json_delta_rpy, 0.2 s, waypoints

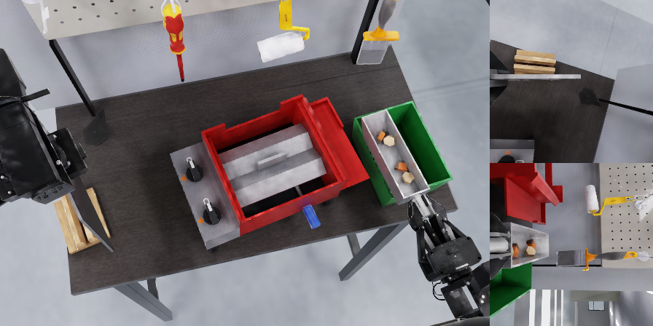R 329 -319 119, 99 10 -1, 10 -99 -1, 17. L 458 227 302, 31 10 -95, 26 -97 -1, 5. Camera 142 44 953, 38 -10 -92, -25 -97 0

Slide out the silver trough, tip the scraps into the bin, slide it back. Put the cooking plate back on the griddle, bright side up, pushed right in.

{"right": {"position": {"x": 20.6, "y": -24.0, "z": 2.7}, "rotation": {"roll": 0.0, "pitch": -0.5, "yaw": -2.0}, "grip": 0.00}, "left": {"position": {"x": -19.4, "y": -32.3, "z": 2.9}, "rotation": {"roll": -0.7, "pitch": 0.8, "yaw": 0.9}, "grip": 0.00}}
